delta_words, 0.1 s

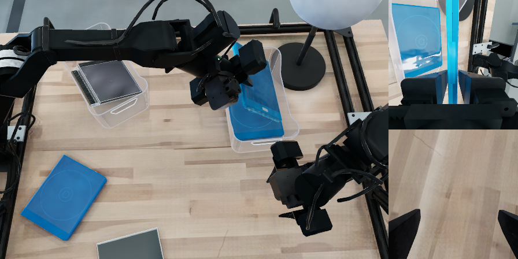R 170 705 159, -45 88 -12, -25 0 97, 71. L 108 630 394, 71 70 7, 69 -72 7, 14. Camera 808, -1 91 41, 100 1 0

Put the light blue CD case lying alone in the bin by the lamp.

R right 0 tipaway 0 close 1 L right 13 down 38 away 1 cw 1 close 14
